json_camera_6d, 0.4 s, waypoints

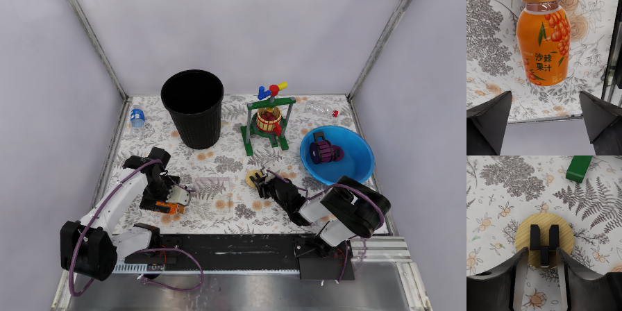R 105 101 1004, -52 -49 71, 83 -48 28, 35. L -278 154 912, 5 52 85, -19 84 -50, 80. Camera 961, -1 -51 -86
{"right": {"position": [0.105, 0.101, 1.004], "rotation": [-0.203, -0.731, -0.652, 0.832, -0.479, 0.278], "gripper": 0.035}, "left": {"position": [-0.278, 0.154, 0.912], "rotation": [0.979, 0.140, -0.146, -0.195, 0.843, -0.501], "gripper": 0.080}}

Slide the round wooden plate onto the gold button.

{"right": {"position": [0.105, 0.104, 1.006], "rotation": [-0.214, -0.737, -0.641, 0.833, -0.481, 0.275], "gripper": 0.036}, "left": {"position": [-0.278, 0.154, 0.912], "rotation": [0.979, 0.140, -0.146, -0.195, 0.843, -0.502], "gripper": 0.080}}
